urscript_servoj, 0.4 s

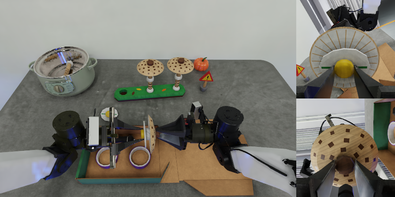R joints 12 100 40 58 -77 93, 309 -68 175, 2 100 -2, -12 -1 -99, 26. L joints -26 101 42 55 59 29, 306 -10 174, 10 -99 -3, -91 -7 -41, 26. Camera 73 -34 605, 65 0 -76, 0 -100 0
servoj([0.2065, 1.7509, 0.7025, 1.0132, -1.3458, 1.6176]) # right
rq_move(180) # right
servoj([-0.4570, 1.7672, 0.7378, 0.9645, 1.0216, 0.5142]) # left
rq_move(179) # left

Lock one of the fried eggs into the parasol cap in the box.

servoj([0.2383, 1.7489, 0.7134, 0.9594, -1.3568, 2.0325]) # right
rq_move(255) # right
servoj([-0.5094, 1.7764, 0.7338, 1.0428, 1.0131, 0.9336]) # left
rq_move(255) # left
